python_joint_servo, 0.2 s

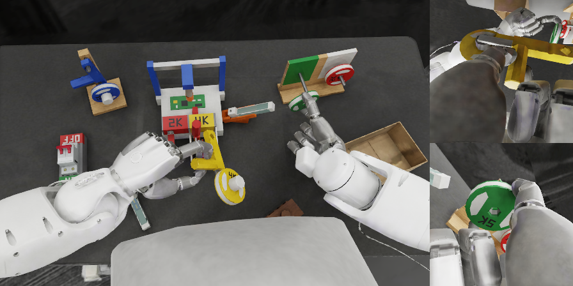R joints 55 -57 1 99 45 -36 24, 530 -172 123, 86 51 4, -14 15 98, 71, tips -49 -51 203, -45 -130 201, -16 -72 106, 1 -77 95, 21 -84 84. L joints 61 -61 -11 109 -100 -39 7, 371 43 196, 18 -78 -60, 80 -24 55, 17, tips -42 82 195, -41 109 195, -17 71 106, 1 78 96, 18 81 87. Camera 158 26 840, 37 0 -93, -1 -100 0
right.servo_j([0.959, -0.993, 0.017, 1.726, 0.787, -0.620, 0.416])
right.gripper.move(0.071)
right.move_thumb(-0.049, -0.051, 0.203)
right.move_index(-0.045, -0.130, 0.201)
right.move_middle(-0.016, -0.072, 0.106)
right.move_ring(0.001, -0.077, 0.095)
right.move_little(0.021, -0.084, 0.084)
left.servo_j([1.058, -1.056, -0.189, 1.907, -1.743, -0.688, 0.119])
left.gripper.move(0.017)
left.move_thumb(-0.042, 0.082, 0.195)
left.move_index(-0.041, 0.109, 0.195)
left.move_middle(-0.017, 0.071, 0.106)
left.move_ring(0.001, 0.078, 0.096)
left.move_little(0.018, 0.081, 0.087)

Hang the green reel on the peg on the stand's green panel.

right.servo_j([0.916, -0.959, 0.110, 1.671, 0.952, -0.668, 0.397])
right.gripper.move(0.054)
left.gripper.move(0.000)
left.move_thumb(-0.042, 0.081, 0.195)
